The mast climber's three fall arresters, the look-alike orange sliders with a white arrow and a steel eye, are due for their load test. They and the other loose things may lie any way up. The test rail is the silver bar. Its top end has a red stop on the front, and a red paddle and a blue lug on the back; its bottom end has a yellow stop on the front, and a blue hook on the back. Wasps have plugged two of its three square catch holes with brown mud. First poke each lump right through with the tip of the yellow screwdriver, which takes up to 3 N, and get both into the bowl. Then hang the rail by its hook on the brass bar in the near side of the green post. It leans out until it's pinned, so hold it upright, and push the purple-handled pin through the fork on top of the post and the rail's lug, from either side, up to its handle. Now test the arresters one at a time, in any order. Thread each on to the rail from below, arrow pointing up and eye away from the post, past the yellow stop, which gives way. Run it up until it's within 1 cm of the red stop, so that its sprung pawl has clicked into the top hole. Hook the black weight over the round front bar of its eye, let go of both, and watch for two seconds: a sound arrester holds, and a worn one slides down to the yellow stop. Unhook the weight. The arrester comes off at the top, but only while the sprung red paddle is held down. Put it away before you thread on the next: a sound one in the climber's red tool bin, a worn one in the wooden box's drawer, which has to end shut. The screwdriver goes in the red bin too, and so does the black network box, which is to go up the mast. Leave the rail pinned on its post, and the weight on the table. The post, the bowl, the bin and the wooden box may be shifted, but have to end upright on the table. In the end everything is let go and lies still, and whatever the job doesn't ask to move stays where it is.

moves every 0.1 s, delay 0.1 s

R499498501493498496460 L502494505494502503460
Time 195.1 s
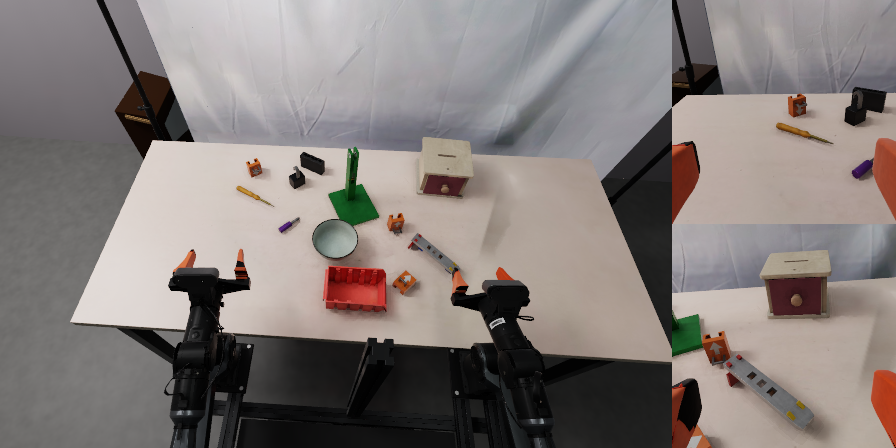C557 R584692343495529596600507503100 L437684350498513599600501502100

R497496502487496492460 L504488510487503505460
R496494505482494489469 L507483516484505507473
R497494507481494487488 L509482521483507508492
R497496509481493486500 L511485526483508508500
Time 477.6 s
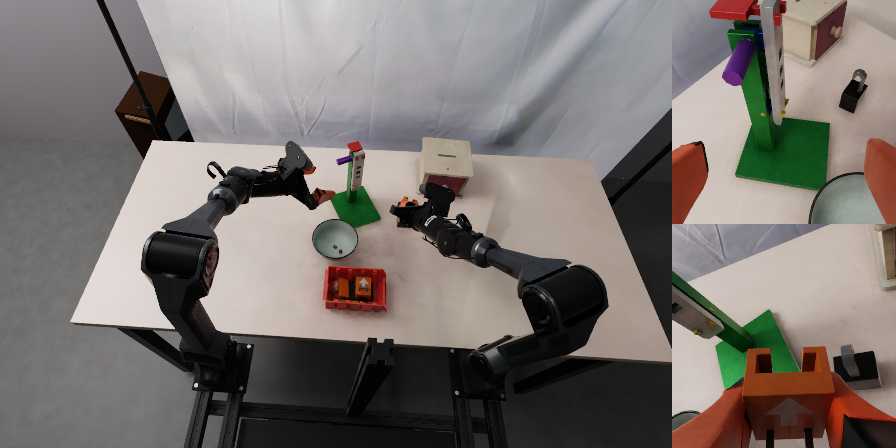C557 R548698392473557578592540503039 L494684400574550545552499415090

R479501526515492489490
R475506530513492489490
R475507528511492490490
R474510526511492491490
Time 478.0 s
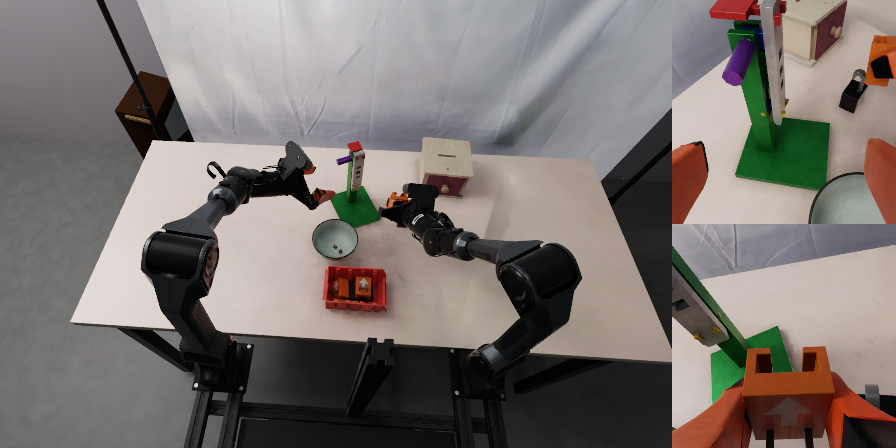C557 R543702399473551582595527515039 L494684400574550545552499415090

R473513525511492491490
R472515524512491490490
R471517522512491490490
R471518520512491490490
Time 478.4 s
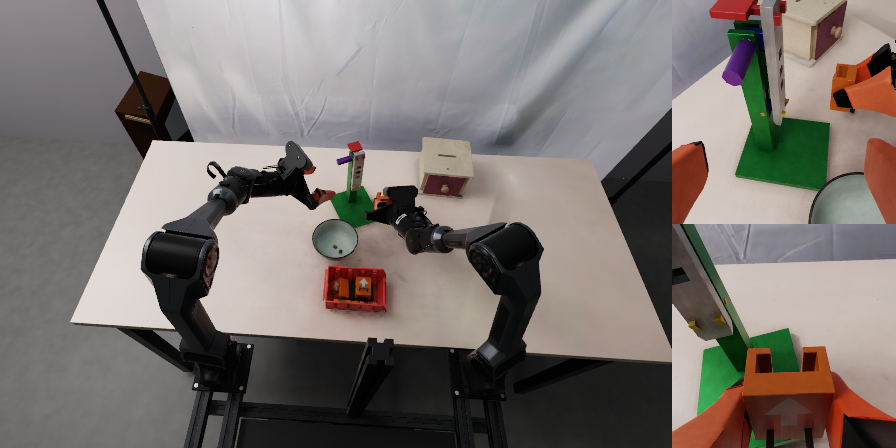C557 R535711407472548583596514524039 L494684400574550545552499415090

R475514517511492492490
R476511516509493494490
R478507516508494495490
R482502513507495497490
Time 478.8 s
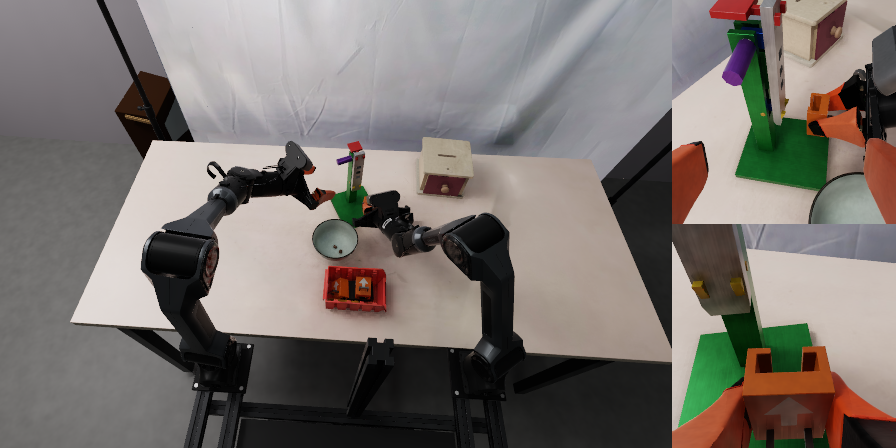C557 R528721411470546584595503532039 L494684400574550545552499415090

R483497513506496499490
R484494513505497500490
R484492513504498500490
R485490511504498500490
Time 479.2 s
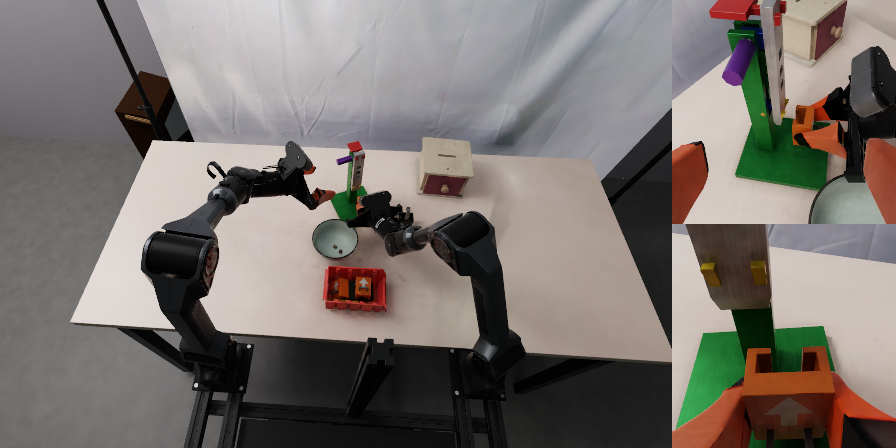C557 R524724415469544584594500535039 L494684400574550545552499415090

R487490509503499500490
R489491508
R490492507
R490492506
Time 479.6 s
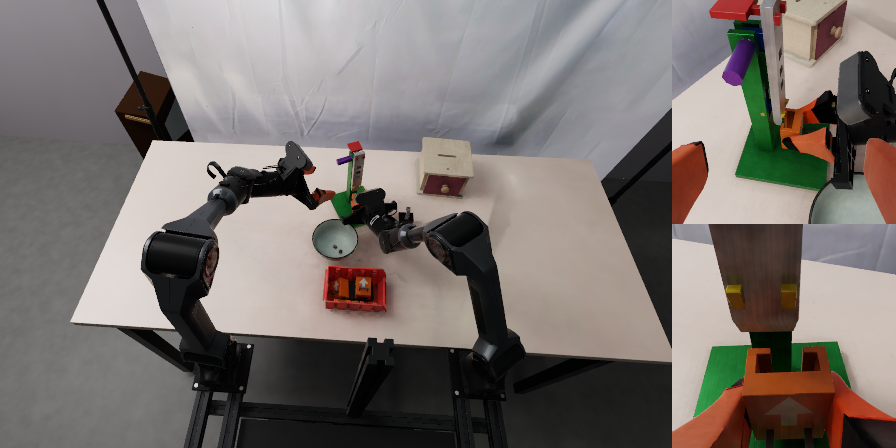C557 R520724417468542585593499536039 L494684400574550545552499415090

R490492506
R492492505
R495492504
R497492503
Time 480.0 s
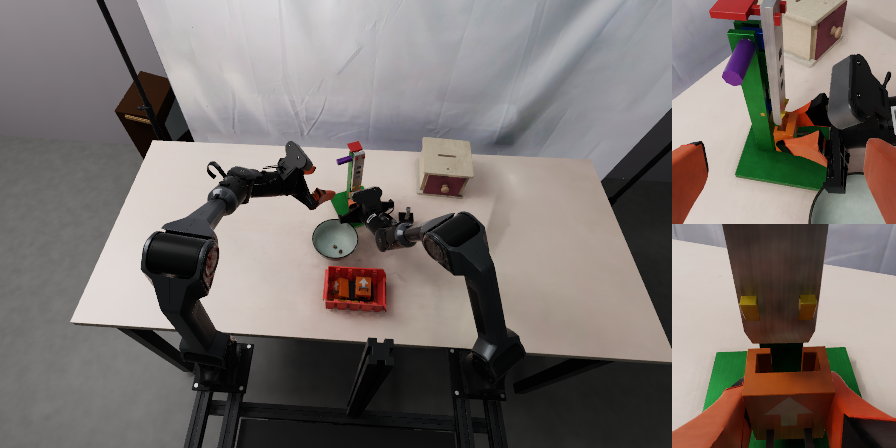C557 R519724418468542585593499536039 L494684400574550545552499415090

R497492503
R497492503
R497492503
R497492502
R498493502
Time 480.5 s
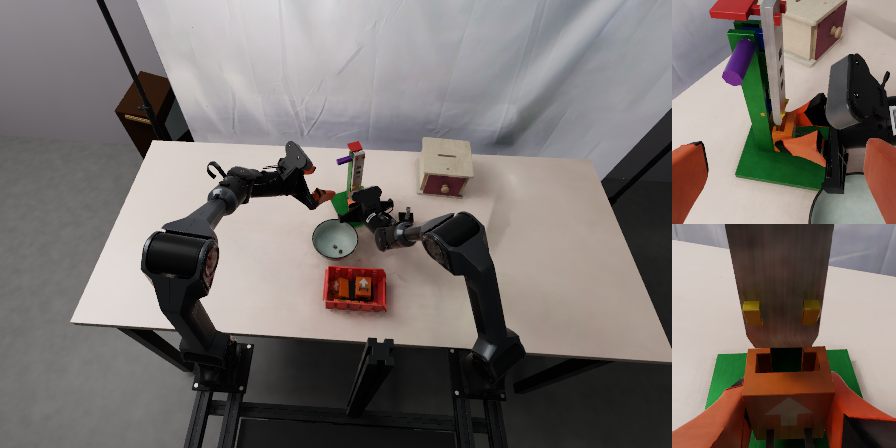C557 R518724418468542585593499536039 L494684400574550545552499415090

R499494501
R499495501
R500495501
R500497500
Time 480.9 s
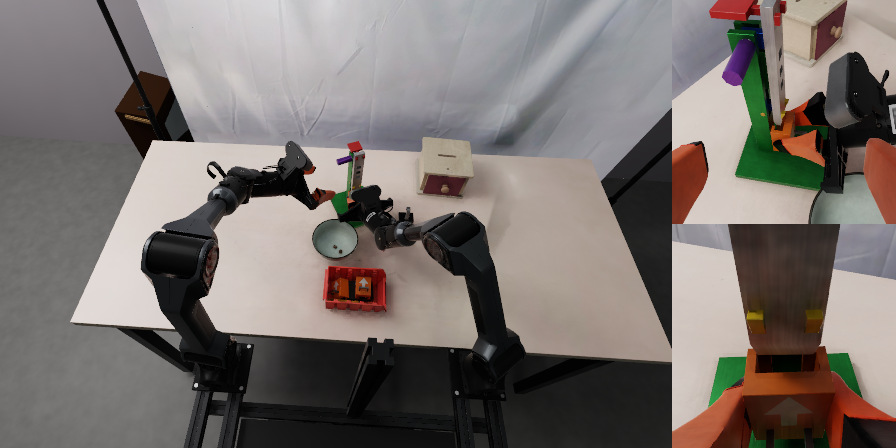C557 R518723419468542585593499536039 L494684400574550545552499415090

hold
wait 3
R500499500
R500498499
R500498499
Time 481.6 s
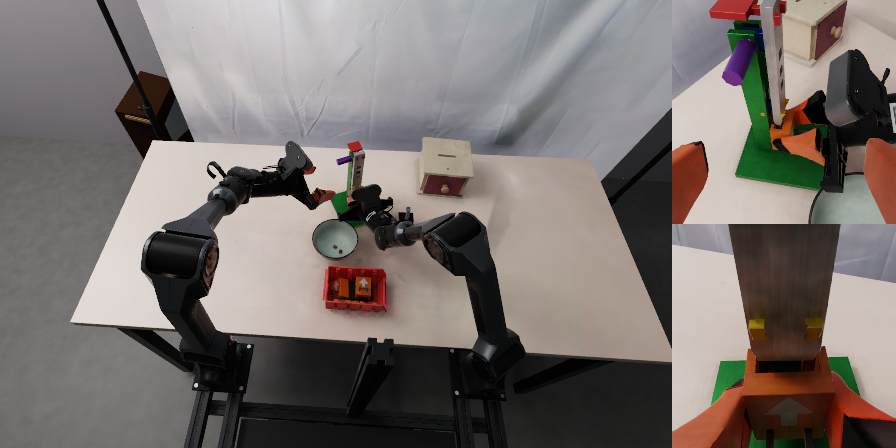C557 R518722419468542585593499536039 L494684400574550545552499415090

R500499498
R500501498
R500502498
R500500498
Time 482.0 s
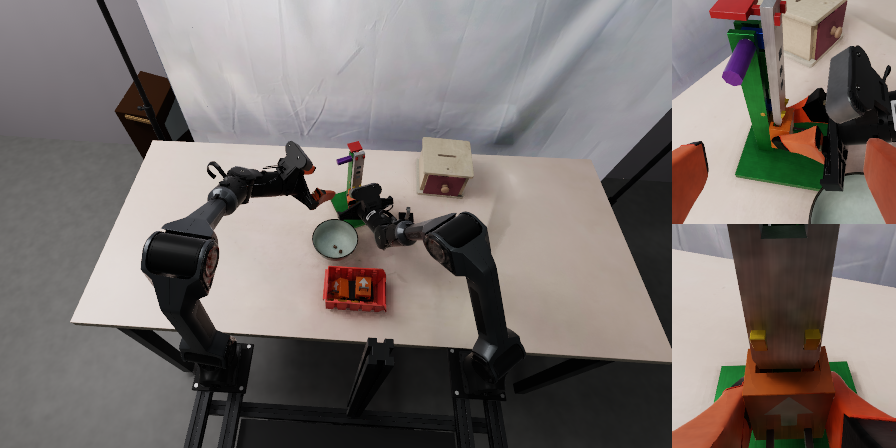C557 R518721419468541585593499536039 L494684400574550545552499415090

R500498498
R500496498
R500496498
R500496498
R500497498499501500490
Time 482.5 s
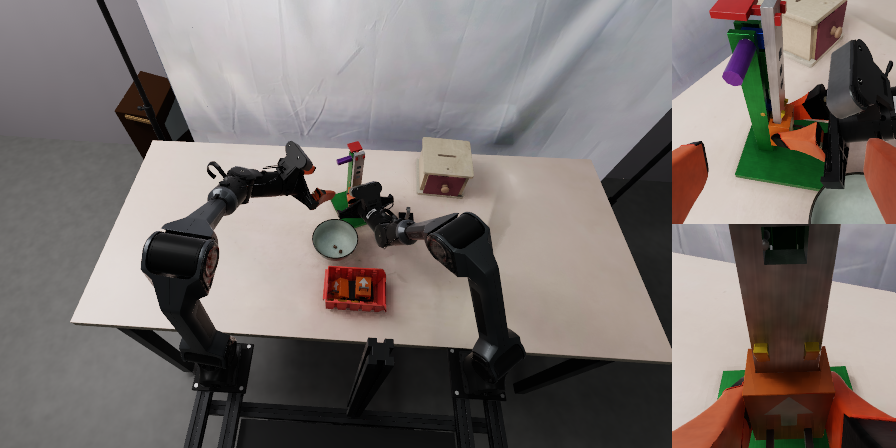C557 R518719419468541585593499536039 L494684400574550545552499415090

R500498498
R500499498
hold
hold
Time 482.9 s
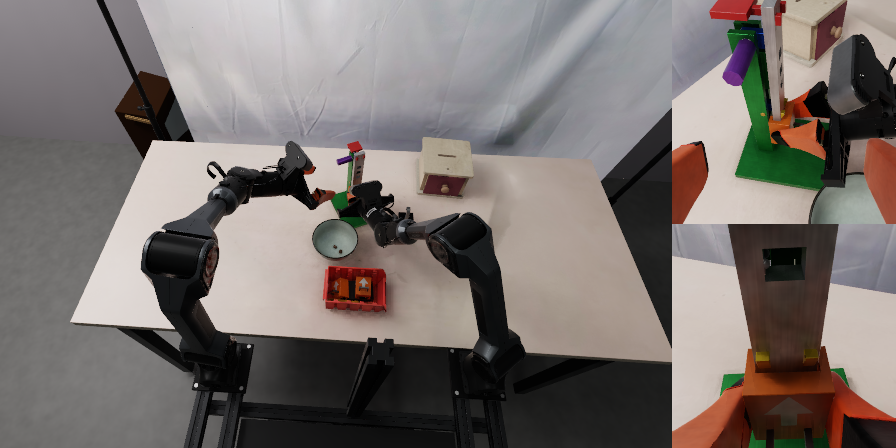C557 R518718419468541586594500535039 L494684400574550545552499415090

R500502499
R500502499
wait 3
R500497499
R501494499
R501491500501499500490
R501490500
R501490501
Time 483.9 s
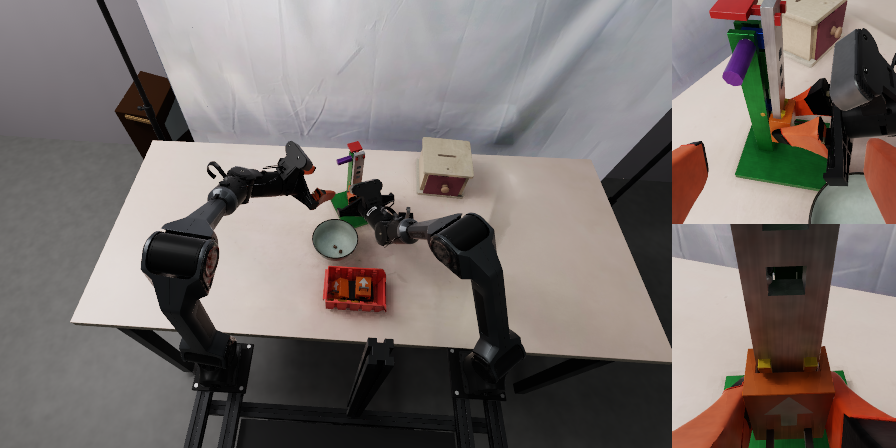C557 R518716418468541585594499535039 L494684400574550545552499415090

R501487501502499500490
R501483502
R501480502503499501490
R501478503
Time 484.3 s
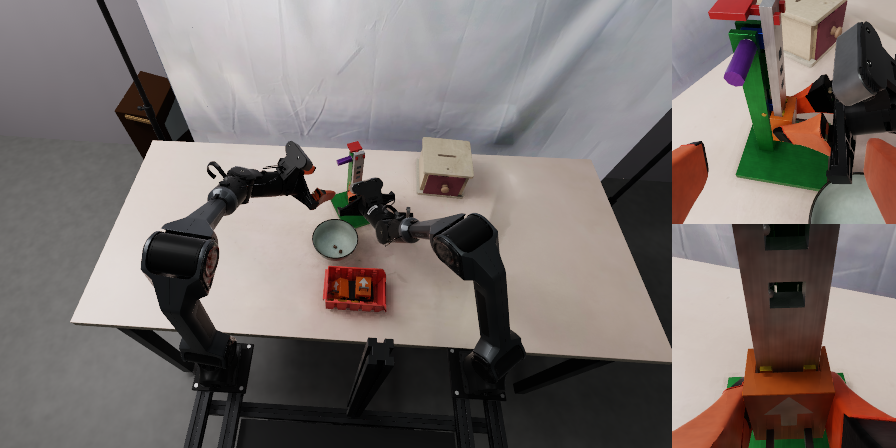C557 R518714418468542585593499536039 L494684400574550545552499415090

R501477503
R501478503
R501477504
R501474504503501501490
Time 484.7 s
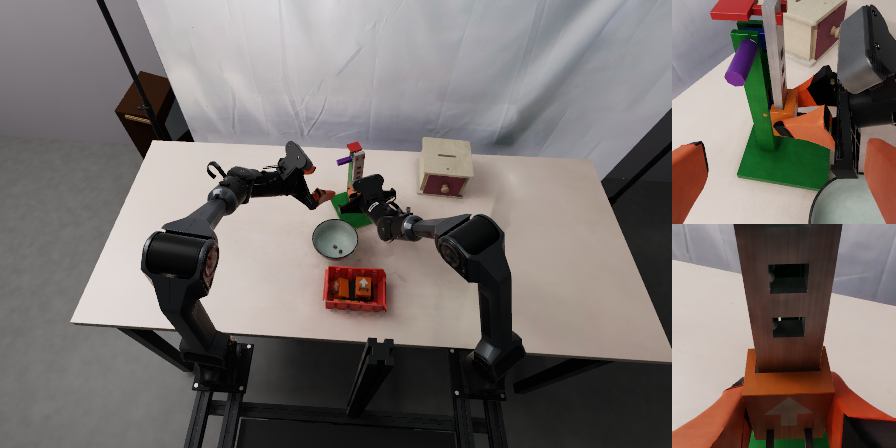C557 R518711417467543584593499537039 L494684400574550545552499415090

R501473505503501502490
R500473505503501502490
R500473505503501502490
R500473505503500502490
